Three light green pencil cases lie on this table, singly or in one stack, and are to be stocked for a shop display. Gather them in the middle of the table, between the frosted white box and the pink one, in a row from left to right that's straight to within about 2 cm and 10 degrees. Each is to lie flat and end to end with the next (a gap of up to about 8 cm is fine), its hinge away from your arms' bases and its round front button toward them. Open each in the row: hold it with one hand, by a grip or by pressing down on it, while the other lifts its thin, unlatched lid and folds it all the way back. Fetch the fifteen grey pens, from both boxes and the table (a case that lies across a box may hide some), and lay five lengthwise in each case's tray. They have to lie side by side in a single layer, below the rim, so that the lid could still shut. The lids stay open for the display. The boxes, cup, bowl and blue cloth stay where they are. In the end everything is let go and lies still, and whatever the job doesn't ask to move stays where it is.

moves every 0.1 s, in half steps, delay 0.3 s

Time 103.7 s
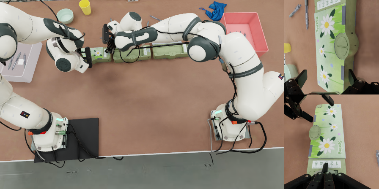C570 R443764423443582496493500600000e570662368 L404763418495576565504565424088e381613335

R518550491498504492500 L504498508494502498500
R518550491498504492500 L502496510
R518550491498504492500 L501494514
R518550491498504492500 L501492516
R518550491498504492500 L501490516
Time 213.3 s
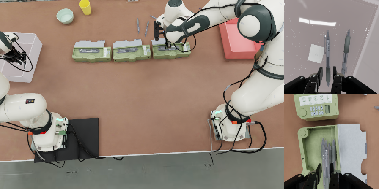C570 R544764433500600501498499600022e607623364 L305770405499600500597500523026e355617344

L502498498
L502498498
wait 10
R500506502498500500500 L496510508
R500514502 L489522517
R500520502498500500493 L489528517
R500524504498500500493 L485532517
R500526504498500500492 L481532515
R498524506 L481530515
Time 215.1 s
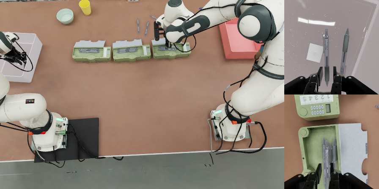C570 R544764432501600500498500600022e607623364 L306770405501600501597499522026e355617344

R498524508 L481526517498500504487
R497522512 L481522517498500504487
R497522512 L481522517498500504488
R497522514 L481524517
R495520514502500502486 L481528517
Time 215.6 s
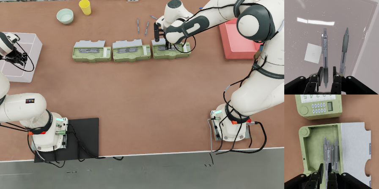C570 R544766431501600499498501600014e607624365 L306772405501600500597499522019e354618345

R495520514502498502486 L483530515
R495506514504498502487 L487528513
R495492514 L490528509
R495478514 L494526510500500500486
R495464512 L492524510500500500486
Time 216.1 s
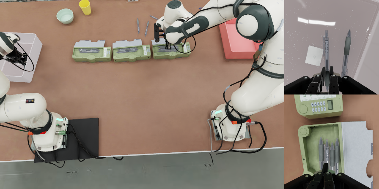C570 R545767431501600498499502600000e607625365 L305774406500600500597500522013e354619347

R494468498516496503500 L490492509500502500487
R493476482530494501500 L488464509500502502490
R495488472536494502500 L490434509500514502490
R502500464534496502500 L492408504498524502490
R508502464530498501500 L496392498496532500490
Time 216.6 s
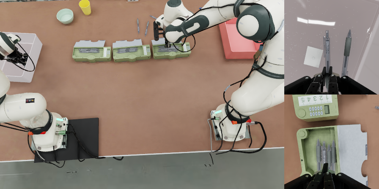C570 R543764433500600502498498600000e607624364 L305775406500600500597499522010e354620347

R513502477526498501500 L502384496496536500490
R513500485524500503500 L506386494498538500490
R511500489522500503500 L508390492498538502490
R511502489520500505500 L526402497496538502490
R509502488518498505500 L542412500496540502490
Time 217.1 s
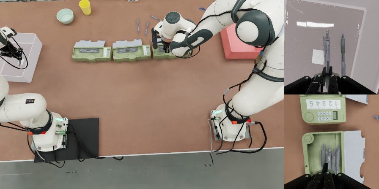C570 R541766429500598520494480598000e603621358 L304760409500600501600500508010e355614338

R509502488516498505500 L554420505496538502490
R507500488512500505500 L568442511496540502490
R507500488510500504500 L577460514496540504490
R505500488510500504500 L583476516496540504490
R505500488508500504500 L587488516496538506490
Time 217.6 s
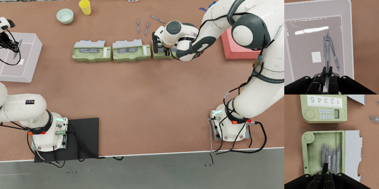C570 R541767429499595532492468594000e600621356 L312742412502600502598499482010e358609325

R505502488 L587494518496538506490
R505502486 L585496518496538506490
R505502488 L583496518496540504490
R505502488 L581496518496540504490
R505502488 L579498518496538504490
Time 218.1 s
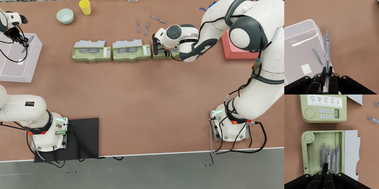C570 R541767429499593537492463593000e598621355 L330740418502600501591499459010e361607323

R507502488 L581500518498538506490
R506500490 L583502520498538506490
R506500490 L583502520498538506490
R504500490 L583506520498538506490
R504500494 L581512520498538506490
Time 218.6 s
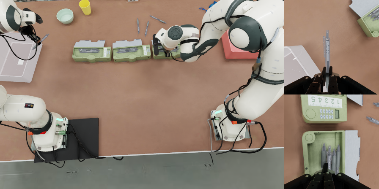C570 R541768429497593537493463593000e598621355 L347739423502600501579499438010e364607323

L581514522498538506490
L581522520498538506490
R500496506 L581526520498538506490
R498496506 L581530520500538506490
R498496506 L581534518504538508490
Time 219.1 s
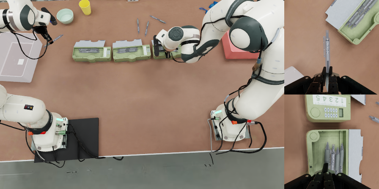C570 R542768427497593536493464593000e598620354 L366740424502600500562499421010e368608324

R498496506 L581536514507538512490
R498496506 L562532509507532514490
R498496506 L554534501517528521490
R498498504 L546534494525526527490
R498498504 L557538487533526528490
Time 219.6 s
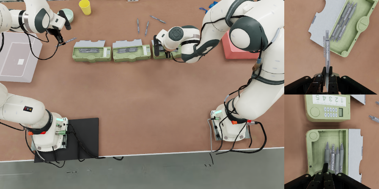C570 R542768427497593536493463593000e598620354 L383744425500600502541502409010e371608327

L573542478535530526490
L581546472531532516490
L583550472528534507490
L565544479520528501490
L549552486514522495490
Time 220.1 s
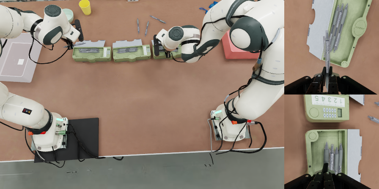C570 R542768428497593537493463593000e599620354 L392750424486597520523523405010e374609328

L534554494510516491490
L526556497509512488490
L520552497507508488490
L520546503504506490490
L517532511504504494490
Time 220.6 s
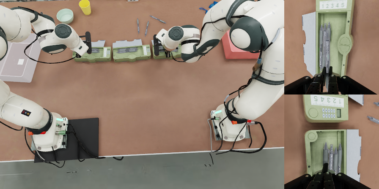C570 R542767428497593537493463593000e599620354 L405758419493593535506535407010e377611332

L513528515
L509526514
L505528514
L503530512
L503532512
